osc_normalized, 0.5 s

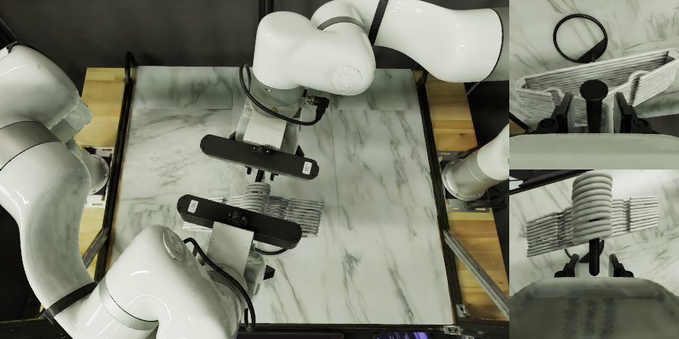R -89 49 332, -30 8 -95, 26 97 0, 38. L -242 90 324, 43 -12 -90, 26 97 0, 37. Camera -321 66 970, 34 0 -94, 1 -100 1

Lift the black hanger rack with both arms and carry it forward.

[0.110, -0.150, 0.364, 0.004, 0.003, 0.006, -1.00, -0.160, 0.160, 0.344, -0.003, 0.006, -0.002, -0.99]
